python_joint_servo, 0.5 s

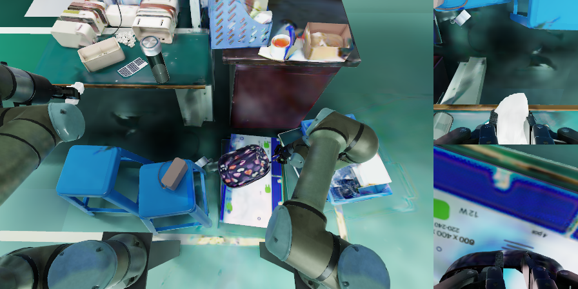R joints 60 11 71 -161 -70 -135, 557 -363 219, 0 39 -92, -97 -22 -10, 24. L joints 97 -99 130 -150 -94 6, 471 476 996, 50 0 -87, 0 100 0, 30. Camera 71 7 1531, 40 1 -91, 1 -100 -1
right.servo_j([1.051, 0.198, 1.241, -2.814, -1.213, -2.359])
right.gripper.move(0.024)
left.servo_j([1.693, -1.733, 2.262, -2.627, -1.641, 0.113])
left.gripper.move(0.030)

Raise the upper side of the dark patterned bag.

right.servo_j([0.937, 0.320, 0.972, -2.362, -0.821, -2.531])
left.gripper.move(0.000)
